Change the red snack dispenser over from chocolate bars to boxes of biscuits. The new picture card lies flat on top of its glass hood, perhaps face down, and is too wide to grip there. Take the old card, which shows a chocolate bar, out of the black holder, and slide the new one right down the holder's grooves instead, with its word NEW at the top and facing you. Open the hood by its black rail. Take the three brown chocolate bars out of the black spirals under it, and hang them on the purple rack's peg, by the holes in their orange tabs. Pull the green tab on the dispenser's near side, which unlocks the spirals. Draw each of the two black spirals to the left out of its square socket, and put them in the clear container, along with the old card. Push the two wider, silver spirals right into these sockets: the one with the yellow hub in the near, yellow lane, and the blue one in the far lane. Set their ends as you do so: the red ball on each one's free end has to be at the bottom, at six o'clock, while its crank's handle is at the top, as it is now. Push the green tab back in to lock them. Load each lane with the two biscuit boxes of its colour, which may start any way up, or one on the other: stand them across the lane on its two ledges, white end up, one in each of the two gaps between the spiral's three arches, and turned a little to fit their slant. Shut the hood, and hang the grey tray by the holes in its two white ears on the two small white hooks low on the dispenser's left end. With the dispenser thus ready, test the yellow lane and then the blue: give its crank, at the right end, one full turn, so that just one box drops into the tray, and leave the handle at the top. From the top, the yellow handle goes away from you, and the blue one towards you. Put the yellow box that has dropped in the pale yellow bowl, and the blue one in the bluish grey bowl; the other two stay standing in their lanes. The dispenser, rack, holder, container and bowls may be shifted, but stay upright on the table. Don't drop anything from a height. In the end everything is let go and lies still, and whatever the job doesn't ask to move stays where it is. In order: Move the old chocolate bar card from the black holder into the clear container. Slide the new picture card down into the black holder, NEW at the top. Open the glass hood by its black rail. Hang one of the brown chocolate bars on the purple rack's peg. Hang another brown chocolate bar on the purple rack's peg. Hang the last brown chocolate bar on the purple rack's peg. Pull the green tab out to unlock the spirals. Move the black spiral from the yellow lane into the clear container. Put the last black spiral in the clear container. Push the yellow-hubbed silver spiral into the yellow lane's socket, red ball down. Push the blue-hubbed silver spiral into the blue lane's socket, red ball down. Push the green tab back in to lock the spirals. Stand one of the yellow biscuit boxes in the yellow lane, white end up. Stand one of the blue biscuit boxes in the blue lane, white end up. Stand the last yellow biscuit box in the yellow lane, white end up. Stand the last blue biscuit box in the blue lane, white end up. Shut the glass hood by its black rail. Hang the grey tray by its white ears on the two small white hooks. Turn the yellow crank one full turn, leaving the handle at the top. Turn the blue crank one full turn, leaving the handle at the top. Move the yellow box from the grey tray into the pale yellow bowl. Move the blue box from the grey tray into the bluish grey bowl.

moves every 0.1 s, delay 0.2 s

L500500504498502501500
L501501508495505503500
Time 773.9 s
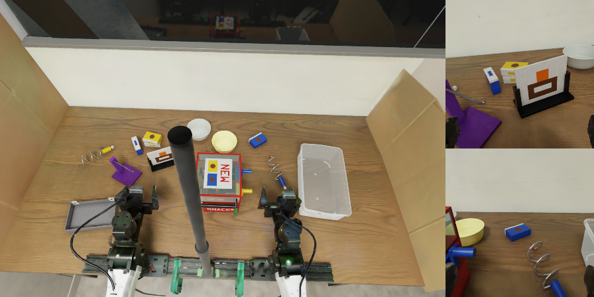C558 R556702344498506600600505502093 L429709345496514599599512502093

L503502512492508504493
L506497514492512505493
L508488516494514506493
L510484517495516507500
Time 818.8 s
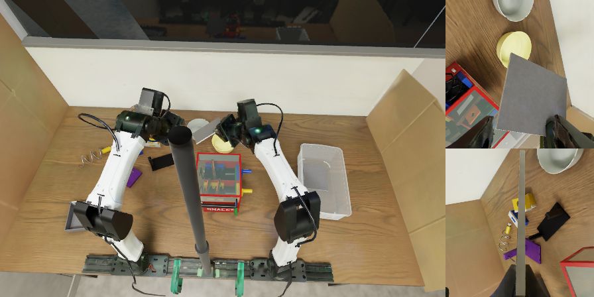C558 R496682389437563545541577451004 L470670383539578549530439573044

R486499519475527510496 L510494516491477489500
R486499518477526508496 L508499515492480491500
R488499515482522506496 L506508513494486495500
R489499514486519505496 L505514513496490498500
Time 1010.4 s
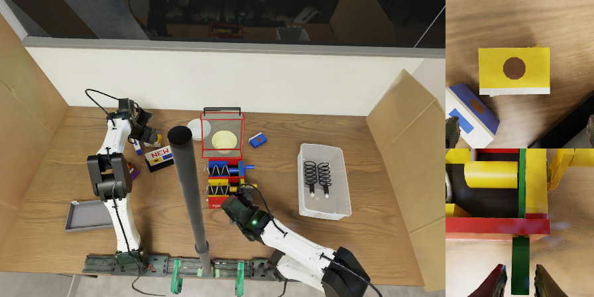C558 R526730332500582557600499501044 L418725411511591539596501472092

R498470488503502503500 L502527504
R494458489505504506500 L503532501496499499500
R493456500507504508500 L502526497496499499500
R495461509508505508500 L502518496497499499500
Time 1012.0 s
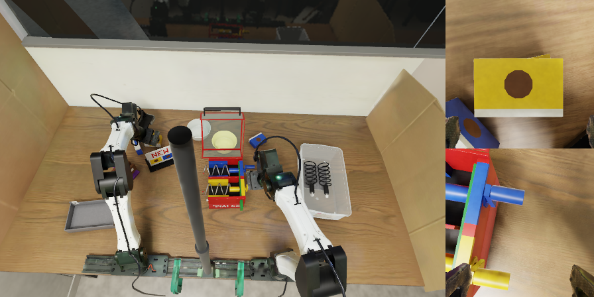C558 R544710363490586549598499520076 L418733413511592539596500473092

R508491563503484502510
R509496562503485502507
R510504560502486501506
R510511558502487501500
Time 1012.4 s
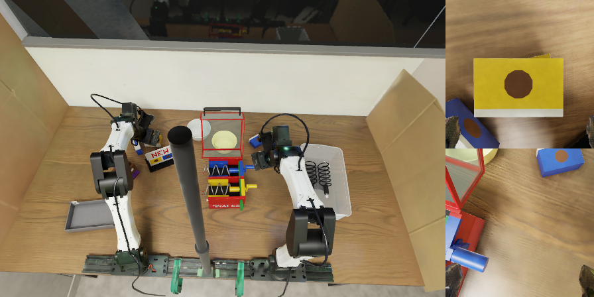C558 R550712386482587546593500536090 L418733413511592539596500473092

R510519555502488501500
R511524554502489501500
R510528550502490501500
R510529548503490501500
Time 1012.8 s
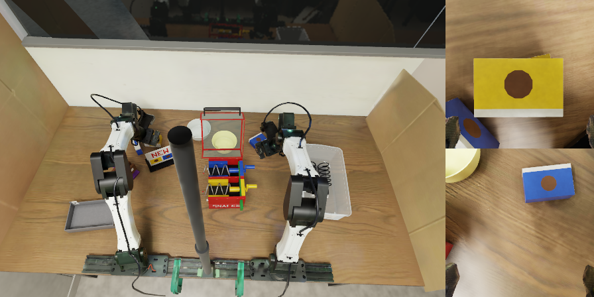C558 R554721401477588542589501546091 L418733413511592539596500473092

R507523539503492501500
R505515532504494502500
R501501522504497502500
R499493516505499502500
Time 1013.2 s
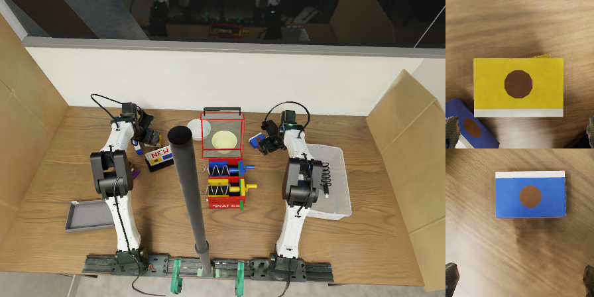C558 R558734411474589538584502554091 L418733413511592539596500473092

R498489513504500502500
R498489511503501502500
R499490510503501502500
R499492509502501502500
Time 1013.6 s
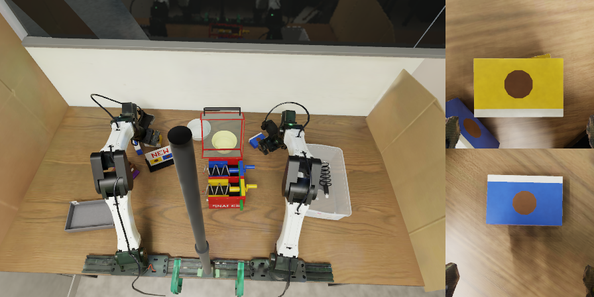C558 R558734414473588539583501555091 L418733413511592539596500473092

R499494507
R500497504
hold
hold
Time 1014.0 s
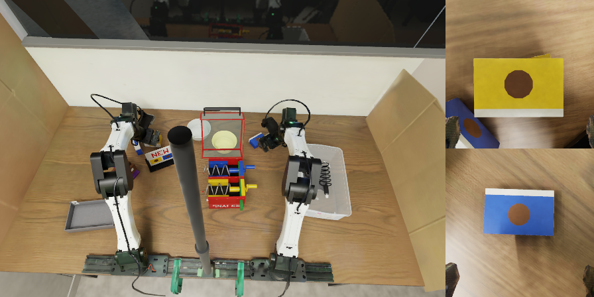C558 R558732416472587541583500556091 L418733413511592539596500473092

hold
hold
hold
hold
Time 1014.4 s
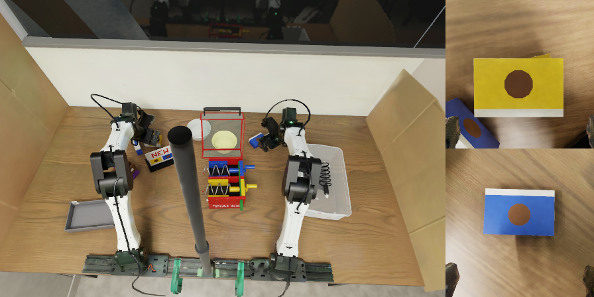C558 R558732416472587541583501555091 L418733413511592539596500473092

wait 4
L502504502
L503509503
L503513505
L504517505
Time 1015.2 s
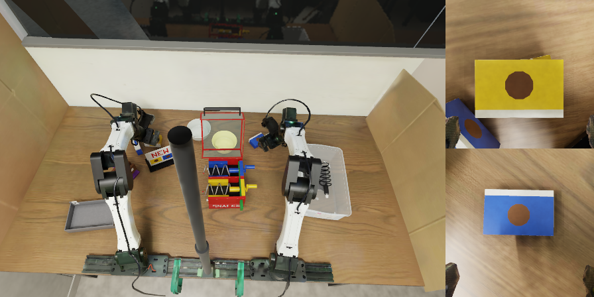C558 R558732416472587541584501555091 L418733414511591540596500473092

L505514502
L505511503
L504508503499500500500
L504509504
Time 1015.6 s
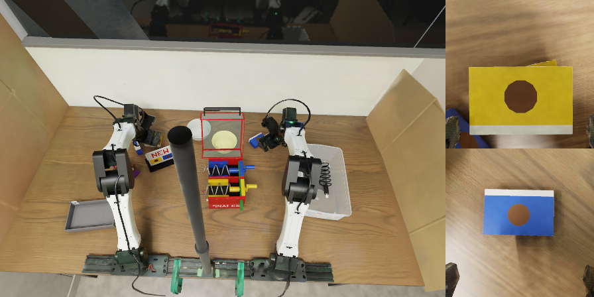C558 R558732416472587541584501555091 L418737415511592539596500473092

L503508503
L503507503
L502507505
L502507506
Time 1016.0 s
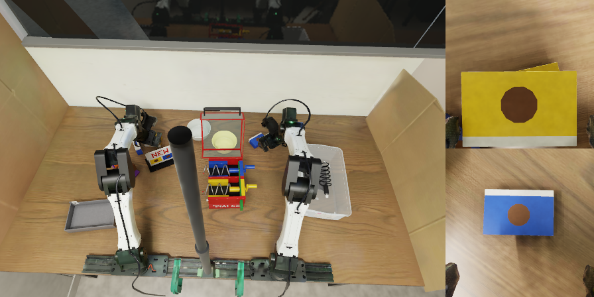C558 R558732416472587541584501555091 L419740416511592538596500472092

L502507504501500500500
L503505502
L503504499
L503505497
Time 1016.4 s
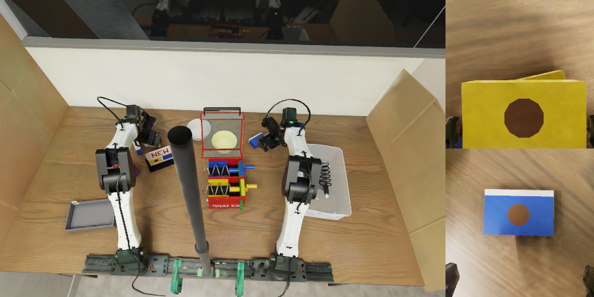C558 R558732416472587541584501555091 L418741418510591540596501472092

L503505496
L503505496
L504505496
L503505496
L503505496
L501504496
L501503497
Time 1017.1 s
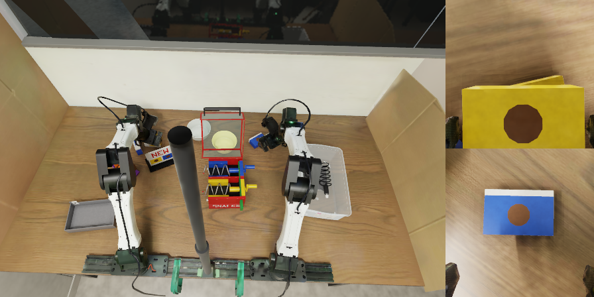C558 R558732416472587541584501555091 L419741418510591540596501472092

L500502498
hold
hold
hold
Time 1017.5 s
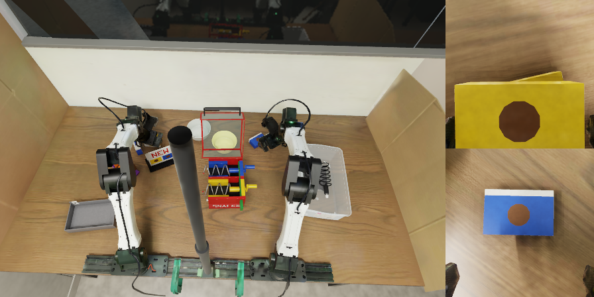C558 R558732416472587541584501555092 L419742418511591539596501472092

hold
L500499500500499500460
L500499500500500500460
L500499500500500500460
L500499500500500500460
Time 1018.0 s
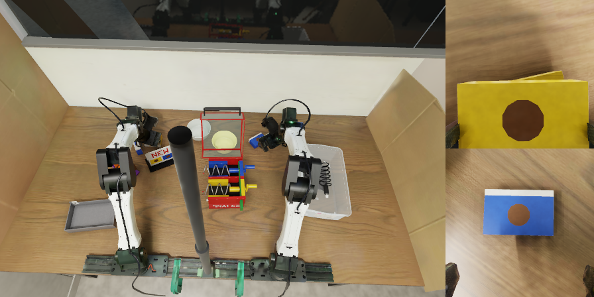C558 R558732416472587541584501555092 L419742418510591539596501473076

L500499500500500500460
L500490500
L500480500
L500468500
L499457504
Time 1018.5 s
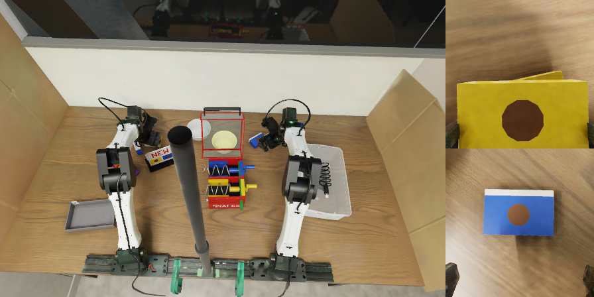C558 R558732416472587541584501555092 L419742416511592537596500473076

L496450504502497498490
L493447504503495496490
L492446497500491493490
L493446488496488489490
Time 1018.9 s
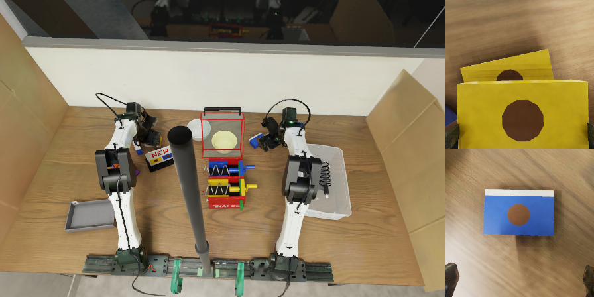C558 R558732416472587541584501555092 L420735413512595529597496474076

L497445485495485487490
L503449486494484486490
L515458486493484484490
L523464489493483484490
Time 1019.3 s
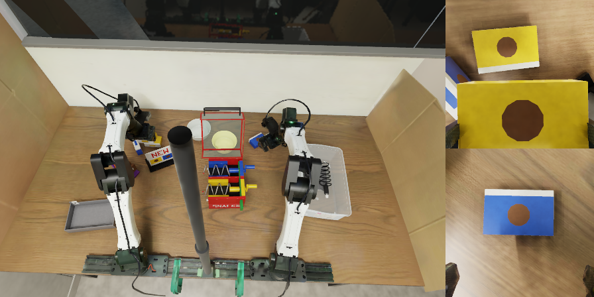C558 R558732416472587541584501555092 L419720403518597517598484489076

L527469495496484484490
L530471502499484485490
L539473501499485484490
L546475496497486483490
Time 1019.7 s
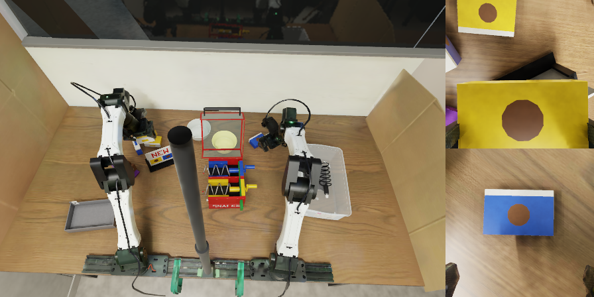C558 R558732416472587541584501555092 L425710398528595512596472508076

L556474482491485481490
L563471468487484479490
L566466459484483479490
L566463455483482479490
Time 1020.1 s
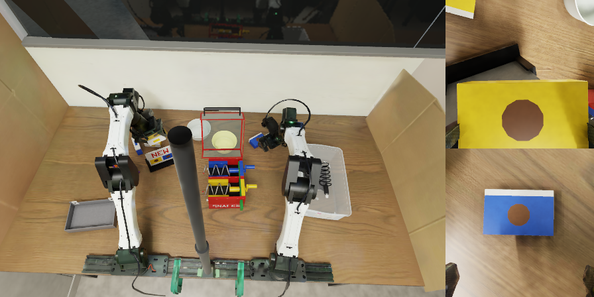C558 R558732416472587541584501555092 L441710393540592503588461526076

L562467454482483480490
L558473454481483481490
L557478461483483482490
L557479466485483482490
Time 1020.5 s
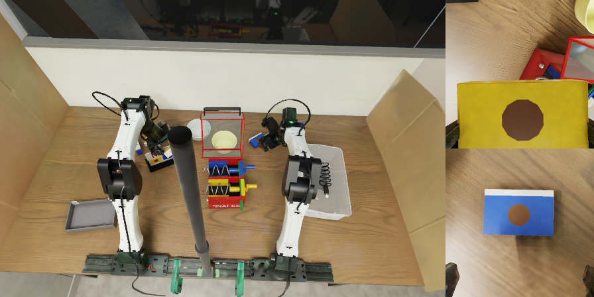C558 R558732416472587541584501555092 L460704377553584490577457548076

L557480470486484482490
L556480470485484482490
L554482471485484483490
L552484471484484483490
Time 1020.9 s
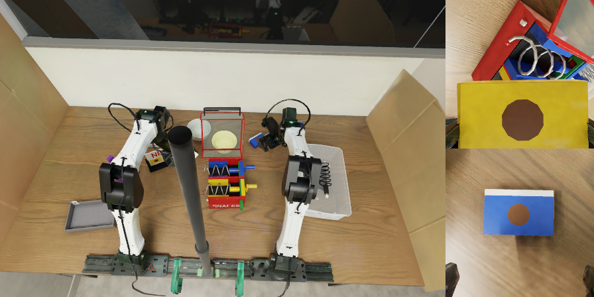C558 R558732416472587541584501555092 L478705368565575487563456564076

L548485470483484483490
L544486470482485483490
L540488470481486484490
L538490470480486485490
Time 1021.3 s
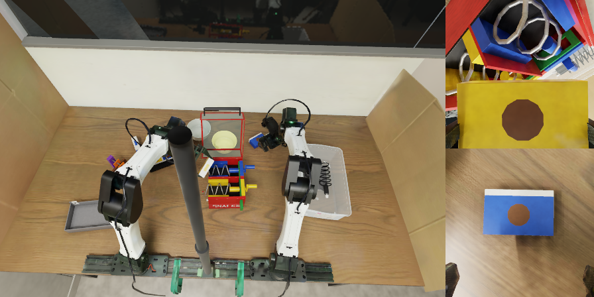C558 R558732416472587541584501555092 L494706360576564489548457576076

L533491472480488486490
L527492473480489487490
L516493481482492490490
L507494486483494492490
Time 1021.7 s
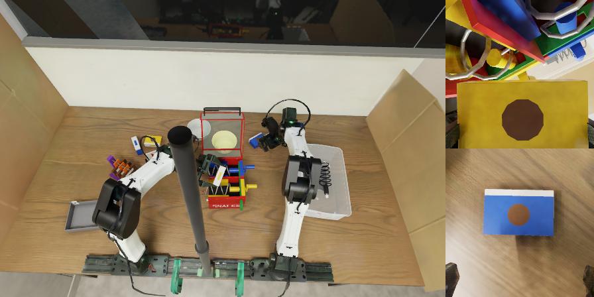C558 R558732416472587541584501555092 L505709353584554491533462587076

L502493493486496493490
L500493495488498494490
L500492497492500494490
L501492497496501495490
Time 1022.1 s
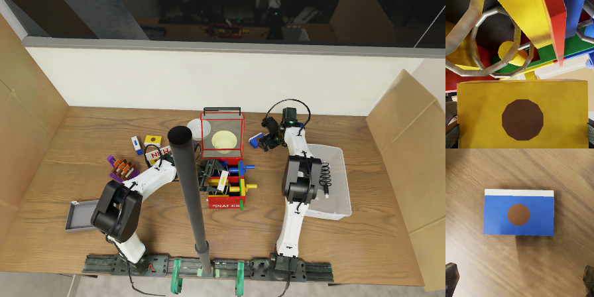C558 R558732416472587541584501555092 L507711350586550489526476593076

L501493498497501496490
L500494499498501496490
L500494499498501496490
L500494499498501496490
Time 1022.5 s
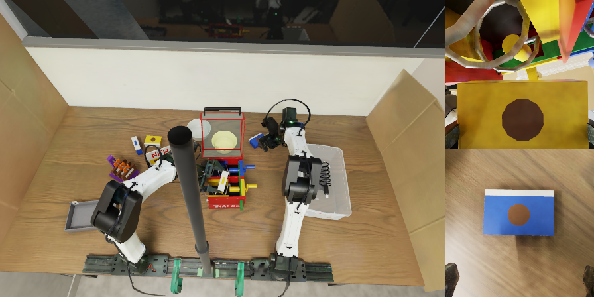C558 R558732416472587541584501555092 L507710350587548488525478594076

L500495499499501497490
L500497500
hold
hold
